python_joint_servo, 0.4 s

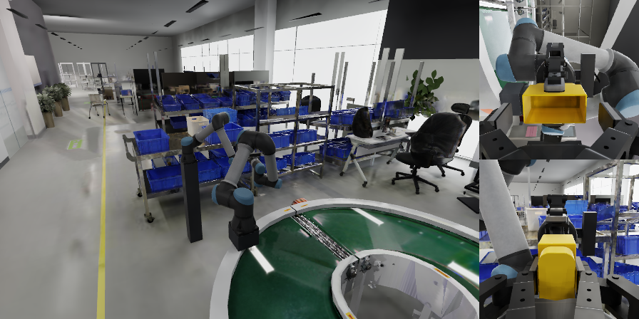R joints -147 -42 109 -247 -44 0, 371 6 342, 20 98 0, 98 -20 0, 30. L joints -232 -39 101 -242 -140 -90, 376 38 344, -19 -98 0, 0 0 100, 85. Camera -584 -1697 1084, 42 83 -37, 89 -45 0
right.servo_j([-2.571, -0.727, 1.908, -4.317, -0.766, -0.004])
right.gripper.move(0.030)
left.servo_j([-4.042, -0.682, 1.765, -4.231, -2.435, -1.576])
left.gripper.move(0.085)

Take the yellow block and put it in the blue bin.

right.gripper.move(0.000)
left.servo_j([-4.060, -0.676, 1.747, -4.217, -2.414, -1.574])
